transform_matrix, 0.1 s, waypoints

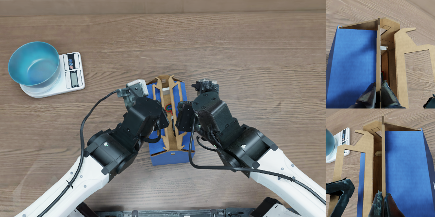R 289 -24 222, 64 46 -62, 9 -84 -53, 3. L 298 41 211, 71 -32 -63, 8 -85 52, 2. Camera 26 22 900, 36 0 -93, -2 -100 -1
right matrix: 0.762 0.089 0.641 0.289 -0.285 -0.843 0.456 -0.024 0.582 -0.530 -0.617 0.222; gripper: 0.003
left matrix: 0.699 0.075 0.711 0.298 0.415 -0.853 -0.317 0.041 0.583 0.517 -0.627 0.211; gripper: 0.002

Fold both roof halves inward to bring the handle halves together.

right matrix: 0.758 0.075 0.648 0.293 -0.291 -0.850 0.440 -0.020 0.583 -0.522 -0.622 0.215; gripper: 0.000
left matrix: 0.686 0.081 0.723 0.301 0.425 -0.851 -0.309 0.041 0.590 0.519 -0.618 0.211; gripper: 0.000
